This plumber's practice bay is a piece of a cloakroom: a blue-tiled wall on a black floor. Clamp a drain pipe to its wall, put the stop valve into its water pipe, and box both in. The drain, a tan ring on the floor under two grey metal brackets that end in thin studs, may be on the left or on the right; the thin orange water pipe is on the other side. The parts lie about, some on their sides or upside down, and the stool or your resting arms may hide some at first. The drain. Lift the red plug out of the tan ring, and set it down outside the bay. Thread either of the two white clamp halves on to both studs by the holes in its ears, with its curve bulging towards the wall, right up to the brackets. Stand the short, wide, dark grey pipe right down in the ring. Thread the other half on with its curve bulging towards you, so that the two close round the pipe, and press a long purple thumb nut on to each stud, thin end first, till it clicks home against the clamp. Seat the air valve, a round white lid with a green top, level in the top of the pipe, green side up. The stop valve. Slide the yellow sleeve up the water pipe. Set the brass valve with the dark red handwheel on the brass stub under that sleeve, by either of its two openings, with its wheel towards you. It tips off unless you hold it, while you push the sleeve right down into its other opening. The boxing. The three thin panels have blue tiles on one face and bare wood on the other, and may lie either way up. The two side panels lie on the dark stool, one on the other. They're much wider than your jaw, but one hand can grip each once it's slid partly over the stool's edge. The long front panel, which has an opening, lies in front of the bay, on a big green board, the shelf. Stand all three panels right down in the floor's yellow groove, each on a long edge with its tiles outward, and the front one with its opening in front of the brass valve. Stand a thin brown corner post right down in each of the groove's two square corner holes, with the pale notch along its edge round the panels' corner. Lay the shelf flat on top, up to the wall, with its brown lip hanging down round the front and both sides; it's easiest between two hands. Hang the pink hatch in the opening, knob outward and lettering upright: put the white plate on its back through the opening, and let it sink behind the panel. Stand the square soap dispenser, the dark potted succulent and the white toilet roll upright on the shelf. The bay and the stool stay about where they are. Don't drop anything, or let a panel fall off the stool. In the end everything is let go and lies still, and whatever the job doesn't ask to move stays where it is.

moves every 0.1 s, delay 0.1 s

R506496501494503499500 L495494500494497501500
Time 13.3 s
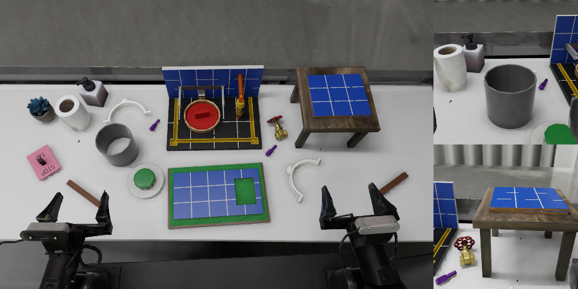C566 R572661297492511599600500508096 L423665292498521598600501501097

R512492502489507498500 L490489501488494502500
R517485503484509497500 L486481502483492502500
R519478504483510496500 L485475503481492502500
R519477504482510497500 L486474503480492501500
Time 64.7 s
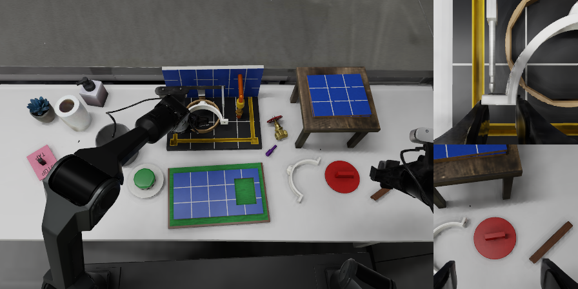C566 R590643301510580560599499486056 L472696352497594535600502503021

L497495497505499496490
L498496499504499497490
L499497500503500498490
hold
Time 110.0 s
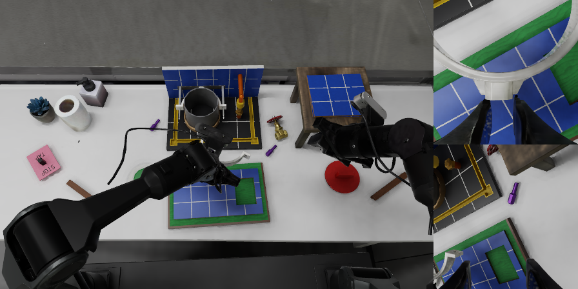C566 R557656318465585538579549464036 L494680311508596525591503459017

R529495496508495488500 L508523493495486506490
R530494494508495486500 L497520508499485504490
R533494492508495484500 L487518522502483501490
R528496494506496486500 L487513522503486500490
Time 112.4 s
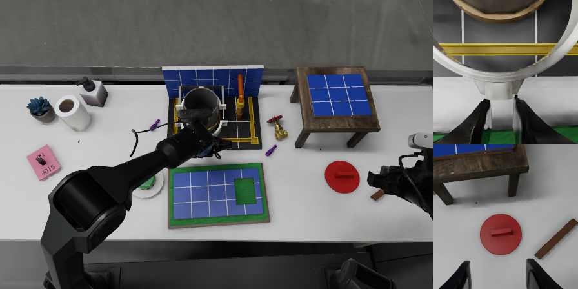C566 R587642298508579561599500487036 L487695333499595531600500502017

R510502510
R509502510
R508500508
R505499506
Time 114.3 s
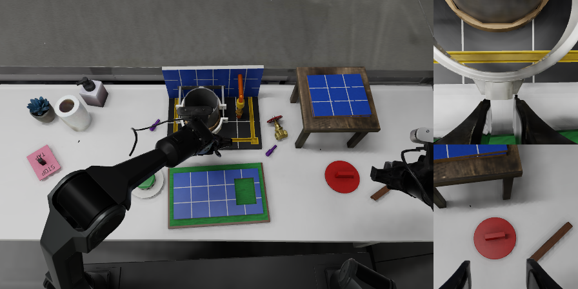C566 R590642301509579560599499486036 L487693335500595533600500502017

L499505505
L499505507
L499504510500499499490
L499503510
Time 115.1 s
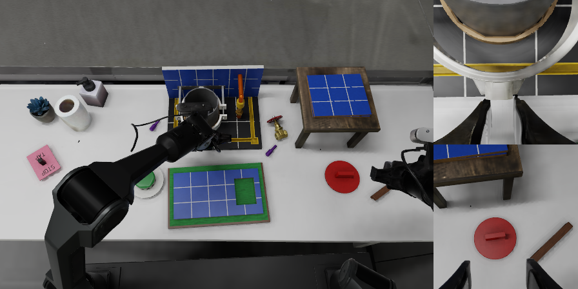C566 R590642301509579560599499486036 L487694338499595532600500502017

L501501510
L501501509
L501500509
L501500509
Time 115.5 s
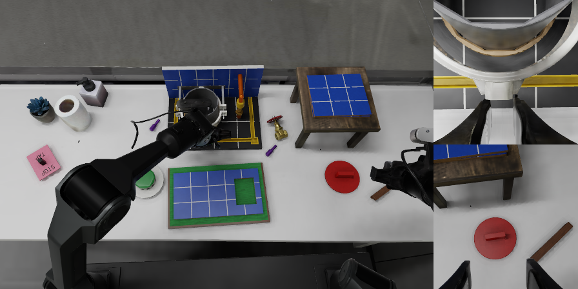C566 R590642301509579560599499486036 L487694341500594533600500502017

L501500507
L500500507
L500500508
L500500507
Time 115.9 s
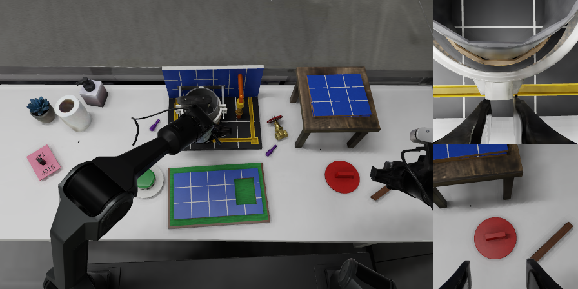C566 R590642301509579560599499486036 L487694344500594533600500502017

L500500507
L501500507
L501500505
L501500503
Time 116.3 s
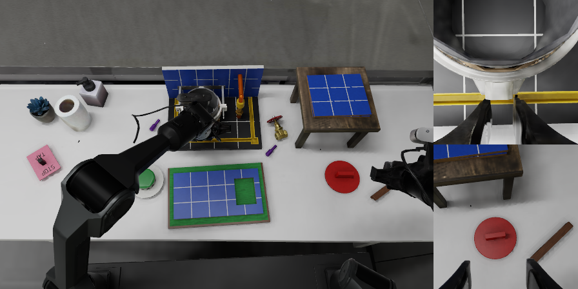C566 R590642301509580560599499486036 L487694345499595533600500501017

L501500504
L501500504
L501500504
L500500504
L500500504
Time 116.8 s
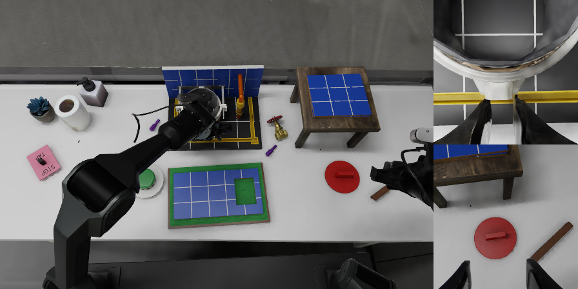C566 R590642301509580560599499486036 L487694345499595532600500501017

L500500503
L500500503
L500500503
L500500503501499500514
L500500503501499500510
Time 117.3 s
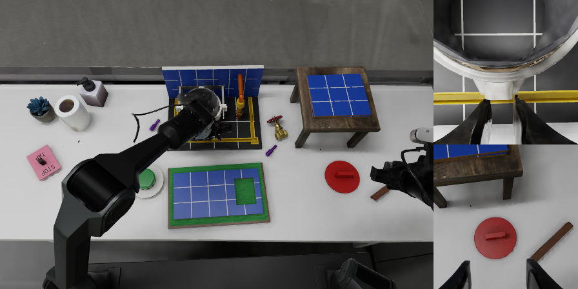C566 R590642301509580560599499486036 L487694345500595532600500501017

L500500503501499499507
L500498501
L501498500
L501498500
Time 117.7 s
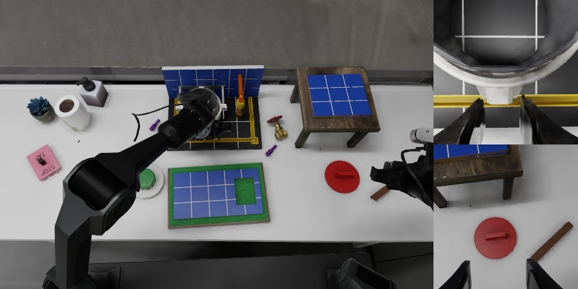C566 R590642301509580560599499486036 L487695346500595532600500503027

L501489496
L501480493
L490471493503501501500
L479465493505500503500
L466474496507501505500
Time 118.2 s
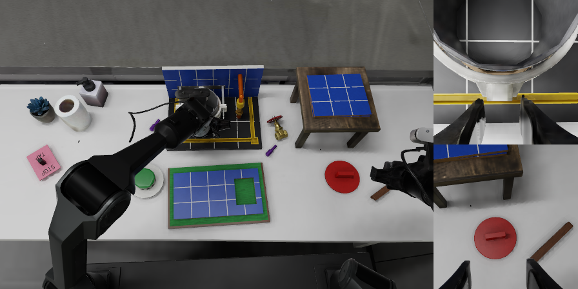C566 R590642301509580560599499486036 L486688346501594535600498503027

L458488498507501507500
L456498500507501507500
L456501498508502506500
L456501495508503506500
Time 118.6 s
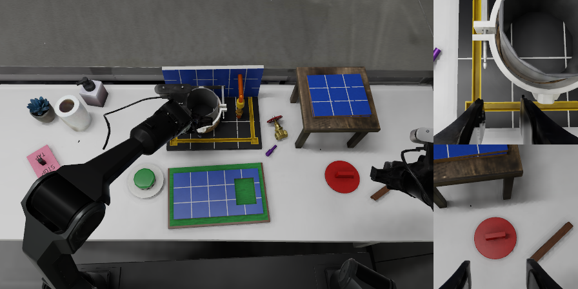C566 R590642301509580560599499486036 L473682347497589545600503502027

L458502493508504506500
L459505488507506506506
L460507483506508506506
L462509480505509505500
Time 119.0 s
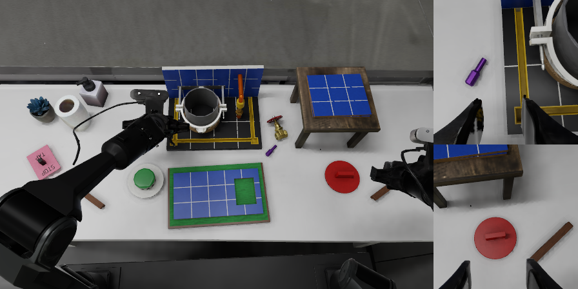C566 R590642301509580560599499486036 L458680345495583555600508498030

L465515477505512504500
L467521475504515503500
L477521480502512503500
L487524497501514500500
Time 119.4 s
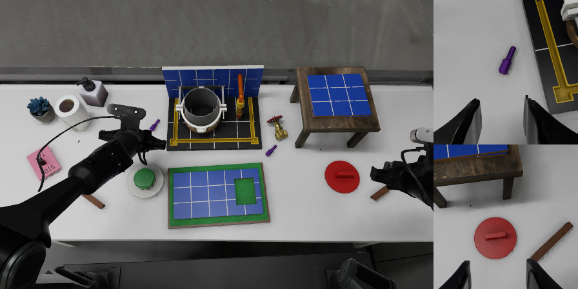C566 R590642301509580560599499486036 L446682338501578563598511485032

L494527512501516498500
L497525512500513498500
L499528510499513498500
L500528509498511497500
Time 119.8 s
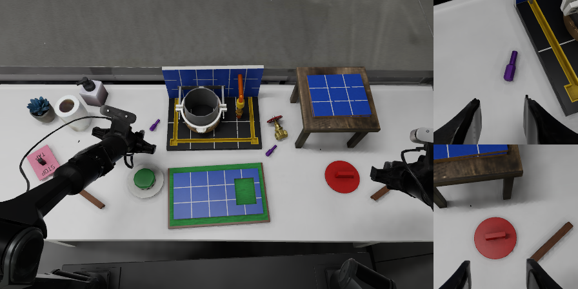C566 R590642301509580560599499486036 L443685342512574566595510472032

L500528510498510496500
L500524509498509497500
L501520507498508496500
L501518504498507496500
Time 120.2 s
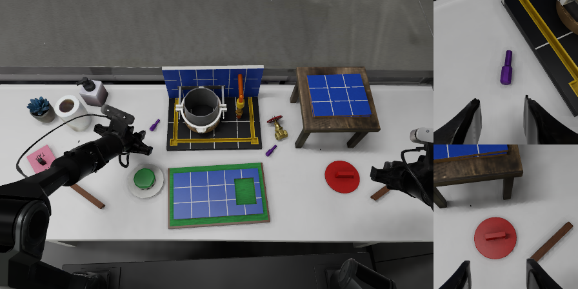C566 R590642301509580560599499486036 L442691345524573564591507459032

L501517503498505495500
L501517502498504495500
L501516503498504495500
L501516503498505495500
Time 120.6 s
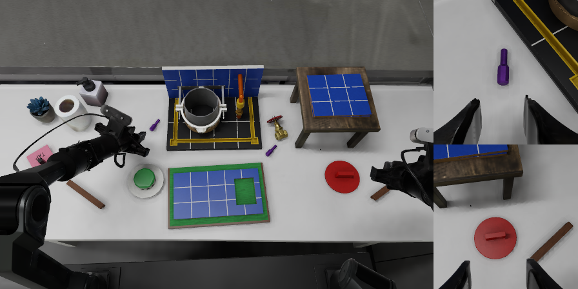C566 R590642301509580560599499486036 L442694346531572562588504452032

L501513503498503496500
L502510502498500497500
L502507501498498498500
L502507501498498498500
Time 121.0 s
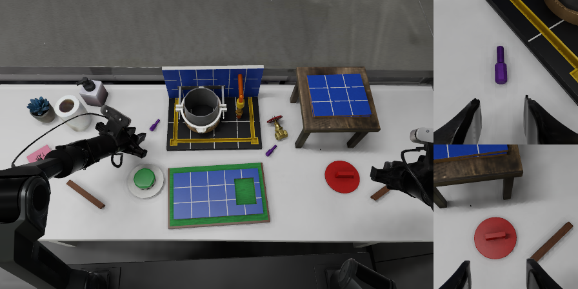C566 R590642301509580560599499486036 L441697347537571560584502446032

L502507501498497498500
L502506501498497497500
L501505501498497498500
L501503501
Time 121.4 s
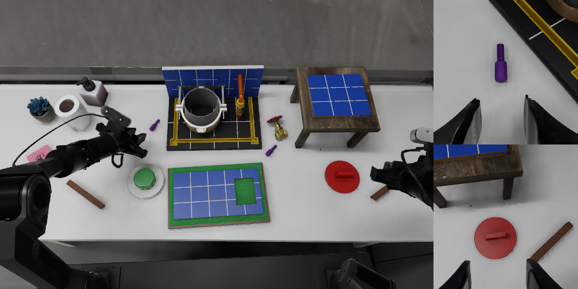C566 R590642301509580560599499486036 L441698347537572560585500447032

hold
hold
hold
hold
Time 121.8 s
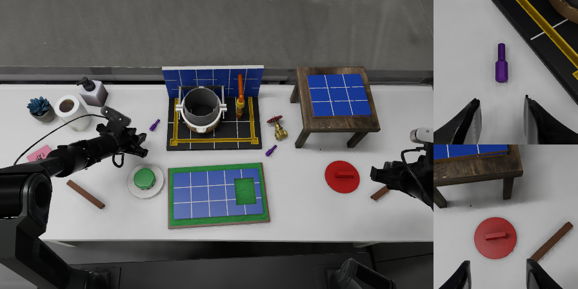C566 R590642301509580560599499486036 L441698347537571560586499449032

hold
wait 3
L504509507
L509515513501500500500
L509515513
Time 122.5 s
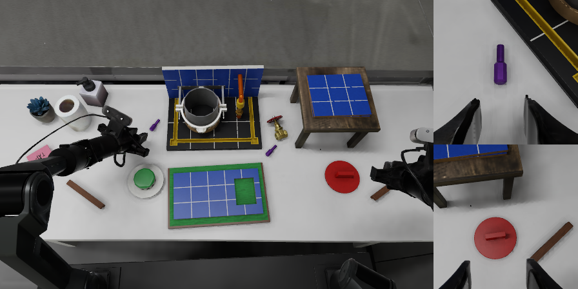C566 R590642301509580560599499486036 L443700348537572559586498449032

L508513513
L508510512
L507508511
L505504507
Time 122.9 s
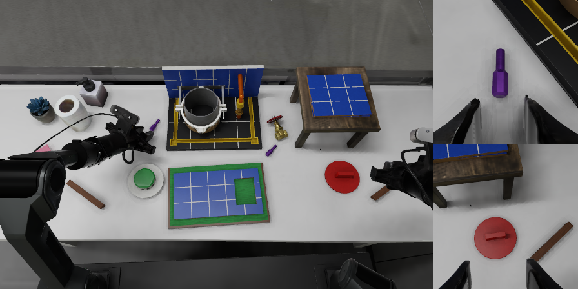C566 R590642301509580560599499486036 L445705352536572560586498450032

L504503506
L504502506
L504502506
L504501505
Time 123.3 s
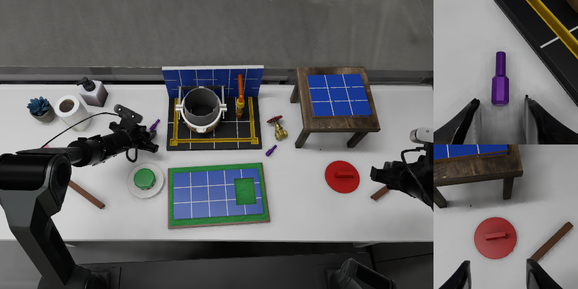C566 R590642301509580560599499486036 L446708354536572559587498450032

L504501505
L504501506
L504500505
L503497504502502500500
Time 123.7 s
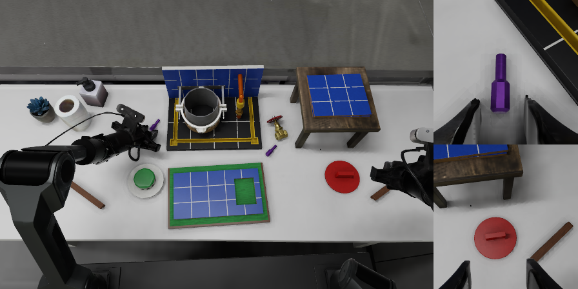C566 R590642301509580560599499486036 L447710356536572559587498450032

L502497501
L502497500
L501497500
L501497500501502501468
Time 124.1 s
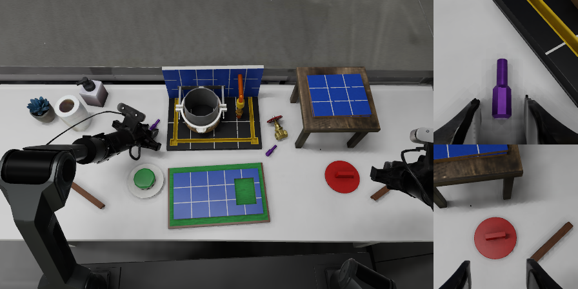C566 R590642301509580560599499486036 L447710356536572560587498450032

L501497500501502501468
L501498500501502500483
L501498500501501500489
L500498500501500500489
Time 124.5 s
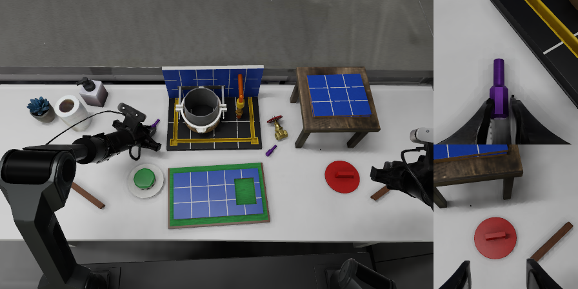C566 R590642301509580560599499486036 L448710356536572559586499449012

L500498500501500500489
hold
hold
hold
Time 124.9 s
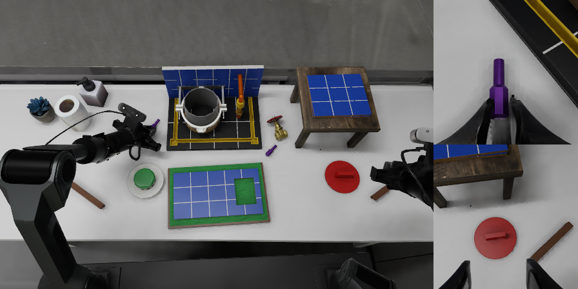C566 R590642301509580560599499486036 L448710356536572559586499448012

hold
hold
hold
hold
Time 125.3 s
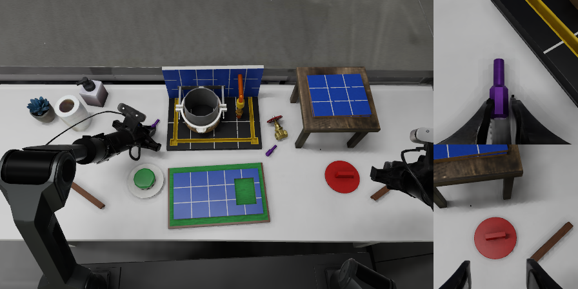C566 R590642301509580560599499486036 L447710356536572560586499449012

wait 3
L500490500
L499479500
L507469486497496502490
L513466473493491505490
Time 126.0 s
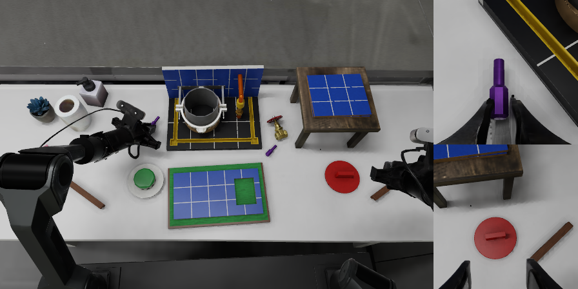C566 R590642301509580560599499486036 L448704356537570561586499449012

L514466458492484508490
L511467451494479509490
L508476454497480509490
L507485460499481509490
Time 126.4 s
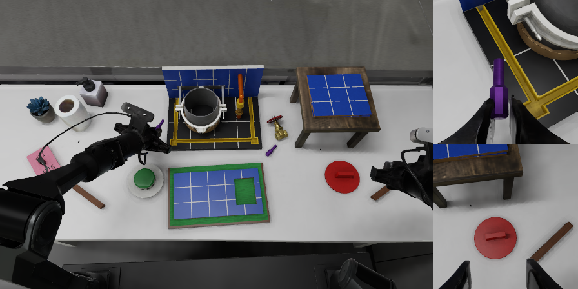C566 R590642301509580560599499486036 L456690343526574562592501460012

L507491466500483509490
L511498471502488512490
L515503475503492515490
L511507481503494516490
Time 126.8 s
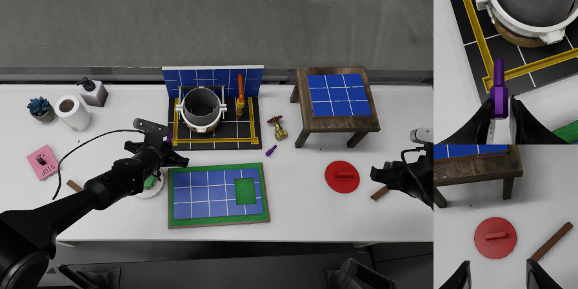C566 R590642301509580560599499486036 L466685330516575564596504471012

L511506481504494517490
L512505481506494517490
L506504488506494516490
L508500493509493515490
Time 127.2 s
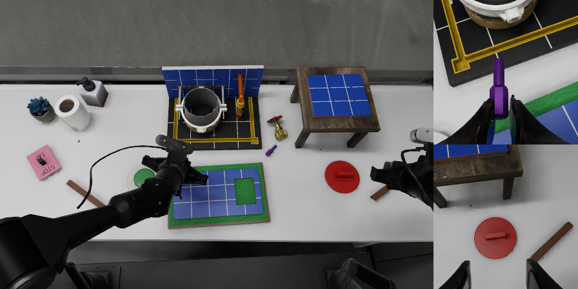C566 R590642301509580560599499486036 L475686322510576564595512471012

L513497495511493515490
L508496498510493514490
L509496511510491512490
L512496523510488510490
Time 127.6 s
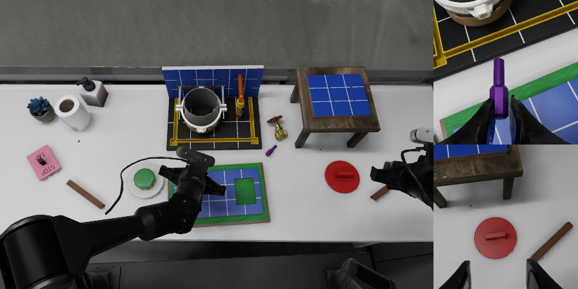C566 R590642301509580560599499486036 L485686316504574567595519473012

L511497529509488509490
L507497529508488509490
L502498528508489509490
L500499528507489510490
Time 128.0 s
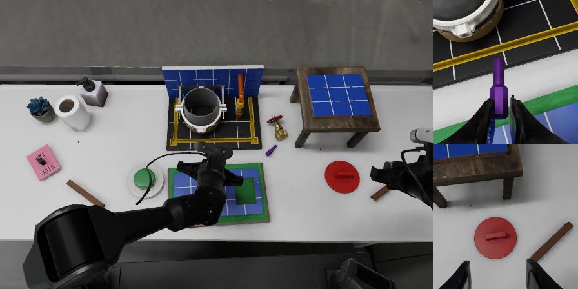C566 R590642301509580560599499486036 L494686321500573568596518481012

L499500529507489510490
L498499529507489510490
L496500529507489510490
L496500529507489509490
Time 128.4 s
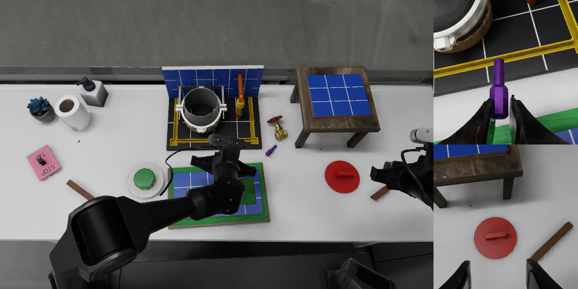C566 R590642301509580560599499486036 L502689327495573568598517489012

L495501529506489509490
L495501529506489509490
L488497522506492510490
L484496522506493510490
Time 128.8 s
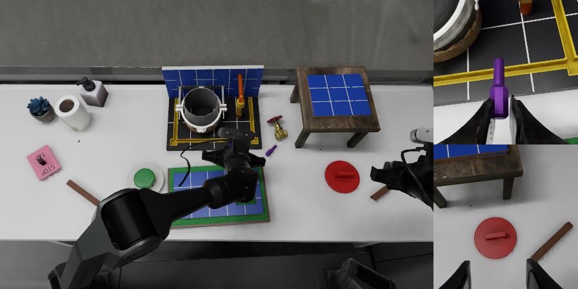C566 R590642301509580560599499486036 L507693333491574567599516495012

L483494524507494510490
L483493526507494510490
L481491520507494510490
L480490518506495510490
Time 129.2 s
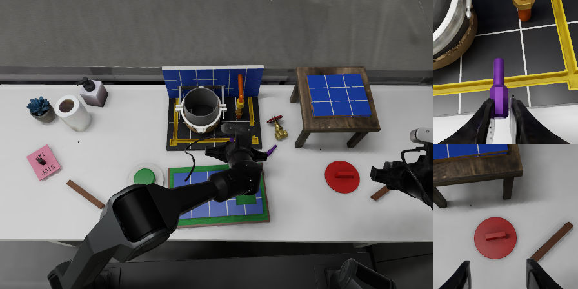C566 R590642301509580560599499486036 L508695337490574567599516497012

L480490518506495510490
L480490520506496510490
L480490520507496510490
L480489520507496509490
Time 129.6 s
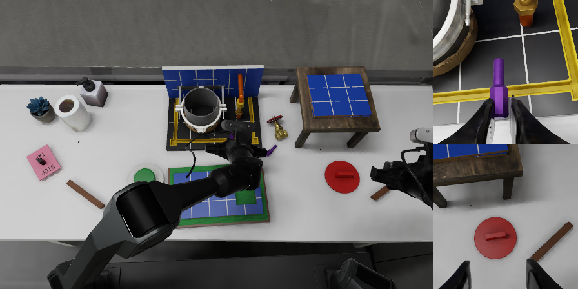C566 R590642301509580560599499486036 L508696340489574566599517498013

L481489518506496509490
L482488516506496509490
L483487513506497509490
L483488511506497509490
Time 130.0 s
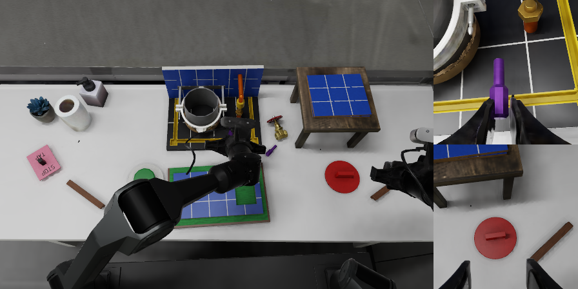C566 R590642301509580560599499486036 L507696342488574566599517499013

L482488511507496509490
L482488511507496509490
L483488510506496508490
L486490507505497506490
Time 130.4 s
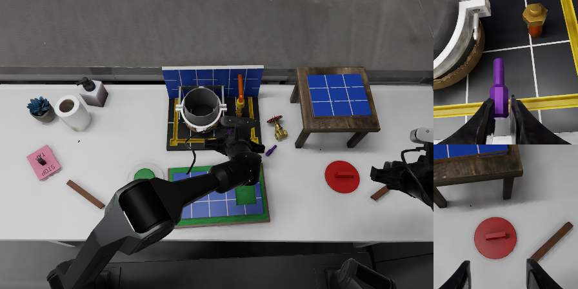C566 R590642301509580560599499486036 L506695343485572568598520499013

L491494504503498504490
L494496502502498502490
L497498500
hold
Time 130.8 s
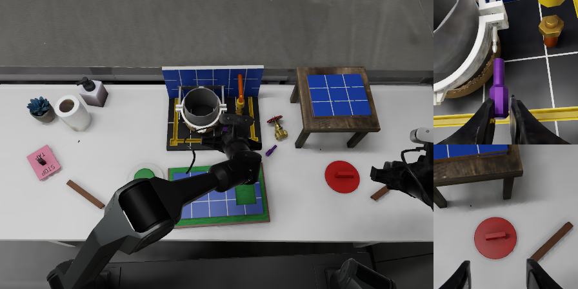C566 R590642301509580560599499486036 L504693345481569570597524502013

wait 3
L500500502
L499499505
L499499504
L500500503
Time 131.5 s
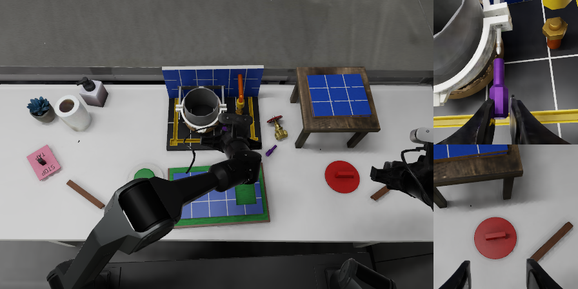C566 R590642301509580560599499486036 L503693345480569570597524503013

L501501503
L501501504
L500501505
L500502505
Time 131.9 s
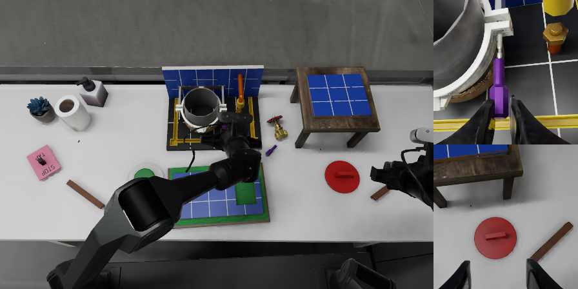C566 R590642301509580560599499486036 L503693346480569570597524504013

L500502505
L501502505
L501502506
L500503507
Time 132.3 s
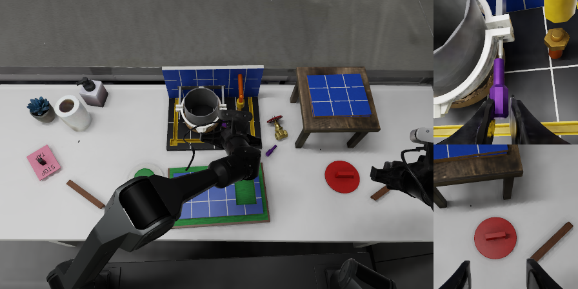C566 R590642301509580560599499486036 L503692347480569570597524504013

L500503508
L500503508
L501503507
L502503505
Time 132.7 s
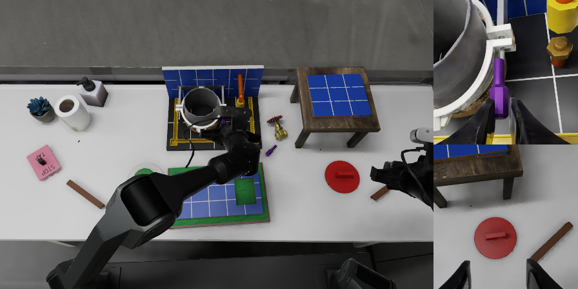C566 R590642301509580560599499486036 L502692350480568570597525504013

L502503503
L502503501
L502503500
L501503500
